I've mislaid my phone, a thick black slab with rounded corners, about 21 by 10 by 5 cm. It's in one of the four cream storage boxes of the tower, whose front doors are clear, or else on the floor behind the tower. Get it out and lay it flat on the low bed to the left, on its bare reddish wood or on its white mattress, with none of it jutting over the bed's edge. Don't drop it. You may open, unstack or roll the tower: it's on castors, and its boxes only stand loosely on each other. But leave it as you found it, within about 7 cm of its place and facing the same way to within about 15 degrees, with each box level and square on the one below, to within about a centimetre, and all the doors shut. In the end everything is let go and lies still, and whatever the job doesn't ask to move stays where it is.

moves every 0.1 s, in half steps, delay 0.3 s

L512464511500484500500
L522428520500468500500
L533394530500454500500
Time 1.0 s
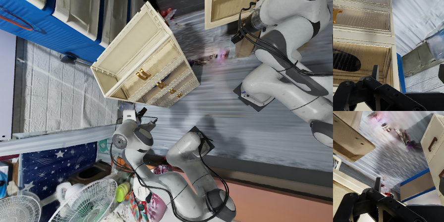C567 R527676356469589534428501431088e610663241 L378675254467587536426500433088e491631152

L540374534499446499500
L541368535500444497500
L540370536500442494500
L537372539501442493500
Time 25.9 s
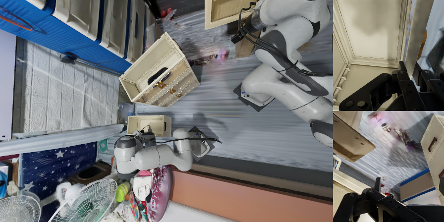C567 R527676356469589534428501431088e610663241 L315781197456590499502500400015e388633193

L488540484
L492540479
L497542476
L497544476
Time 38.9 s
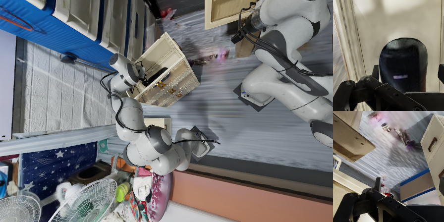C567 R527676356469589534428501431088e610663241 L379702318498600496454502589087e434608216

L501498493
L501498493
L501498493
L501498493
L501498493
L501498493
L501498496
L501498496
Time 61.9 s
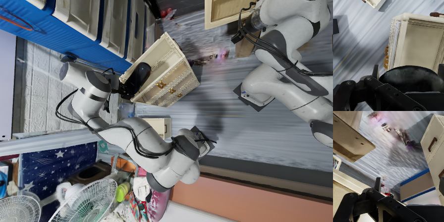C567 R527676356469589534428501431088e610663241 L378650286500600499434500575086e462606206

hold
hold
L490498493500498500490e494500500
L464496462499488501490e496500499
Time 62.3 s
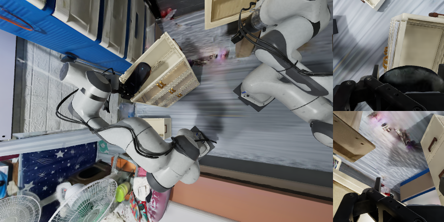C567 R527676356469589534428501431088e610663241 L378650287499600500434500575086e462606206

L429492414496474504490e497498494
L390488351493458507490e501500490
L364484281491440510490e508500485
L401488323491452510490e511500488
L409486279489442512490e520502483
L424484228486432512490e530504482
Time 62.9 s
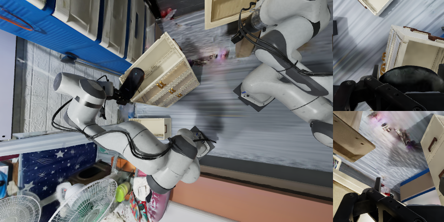C567 R527676356469589534428501431088e610663241 L367649274498600499425499566086e462605205

L449488280488444510490e529504486
L464488221488430510490e535506483
L497494167486418509490e540508483
L509498238486434506490e536506487
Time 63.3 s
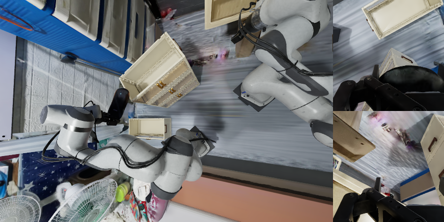C567 R527676356469589534428501431088e610663241 L350646240495600495409498542086e462605203

L551504192489422503490e543510488
L547506300490446502490e534508493
L593514241489430501490e545510492
L651528194490414499490e556516495
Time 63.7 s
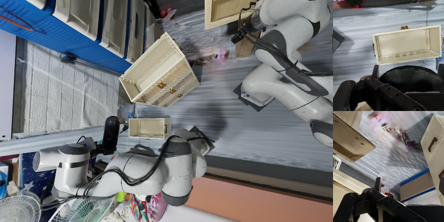C567 R527676356469589534428501431088e610663241 L348645190495599490400496504086e467606200

L632526257492430500490e549514496
L689540242496422499490e559520500
L636530345494446500490e547516502
L691548323496434496490e554520506
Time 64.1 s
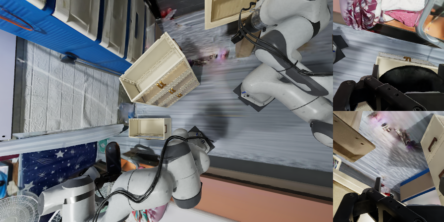C567 R527676356469589534428501431088e610663241 L361647154500599486404496473086e471607199

L751568317498420493490e564526513
L704558359498436493490e550520510
L746576372503432494490e559526518
L767590403505428494490e565532527
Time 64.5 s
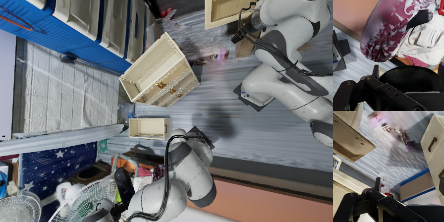C567 R527676356469589534428501431088e610663241 L387653122505599489418498443086e478609199

L701570437501446493490e549526520
L720584457505442494490e554530527
L721592483505442494490e554534533
L736604499508440491490e553536537
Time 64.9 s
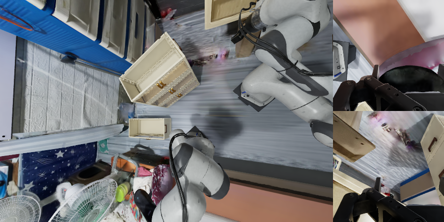C567 R527676356469589534428501431088e610663241 L426665101511599496443503418086e485612201

L726608516510442492490e551538541
L687596529507452495490e547536537
L635572531504462496490e538532532
L580544522500474494490e526522521
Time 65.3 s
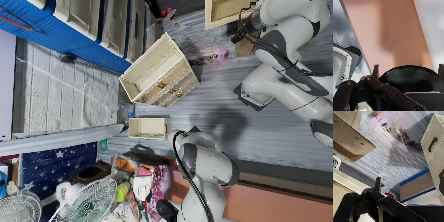C567 R527676356469589534428501431088e610663241 L461680098512599507468510406086e491616206

L539516508498484493490e516514509
L514500497497490492490
L507492490497494489490
L505490488497496489490
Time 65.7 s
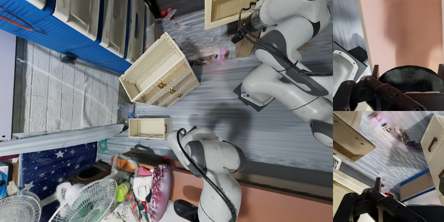C567 R527676356469589534428501431088e610663241 L483693103508599514485515402086e496620211

L505490488497496489490
L506490487497496489490
L504490490497496492490
L501492493497498494490
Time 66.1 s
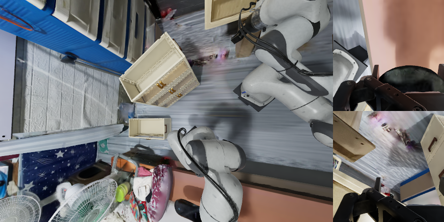C567 R527676356469589534428501431088e610663241 L483694104508599514486515402086e497621212

L503494497
L503494500
L504496501
L501498501
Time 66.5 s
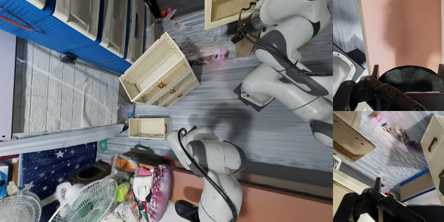C567 R527676356469589534428501431088e610663241 L484693102512598513489514402086e497621211

hold
hold
hold
hold
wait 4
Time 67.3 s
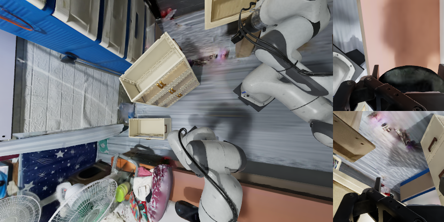C567 R527676356469589534428501431088e610663241 L484692102512598512489514402086e497621211

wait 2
L501530501
L500560503
L500586503503500500490
L496604502
L494610500
L494608500
L494608500
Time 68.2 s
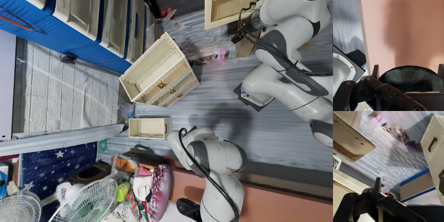C567 R527676356469589534428501431088e610663241 L485699103512598514489516402086e498622211

L497608500
L497604500
L499604499
L499604499
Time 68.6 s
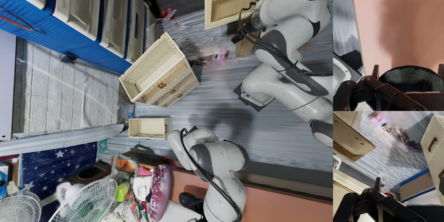C567 R527676356469589534428501431088e610663241 L484714104511598515488516402086e500623209

L501594499
L501586499
L504566498498496496490
L506550497498496496490
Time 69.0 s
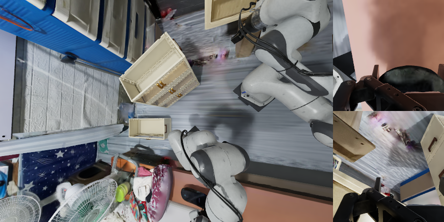C567 R527676356469589534428501431088e610663241 L484729104510598514488516402086e501623206

L506532497498496496490
L507518495497496494490
L507510495497496494514
L506508497497498494500
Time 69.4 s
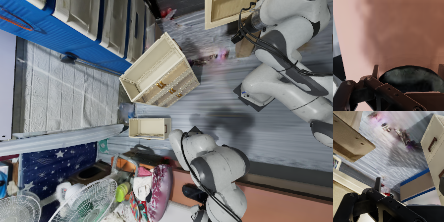C567 R527676356469589534428501431088e610663241 L483738105510598515488516402086e501623202

L506508497
L506508497
L506508500
L506508503
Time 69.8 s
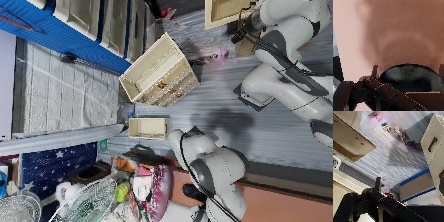C567 R527676356469589534428501431088e610663241 L483739104511598515488516402088e500622200

L504506504
L502504504
L502502504
hold
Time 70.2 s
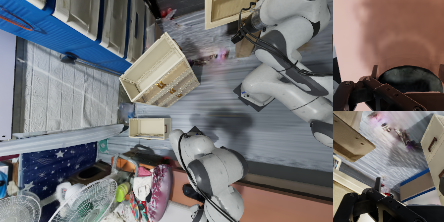C567 R527676356469589534428501431088e610663241 L484739104512598514489515402088e499621200

L510492501
L521486500
L520452499
L518420498
